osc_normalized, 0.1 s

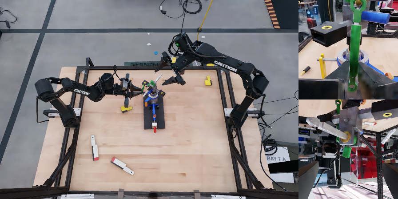R 152 -39 265, -37 80 -48, -91 -41 2, 78. L 136 62 144, 3 -98 -18, -100 -2 -2, 10. Camera -300 -2 1023, 40 2 -92, 1 -100 -2

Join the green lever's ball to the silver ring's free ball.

[0.000, 0.000, 0.000, 0.000, 0.000, 0.000, -0.97, -0.003, -0.018, 0.007, 0.000, 0.000, 0.000, 1.00]
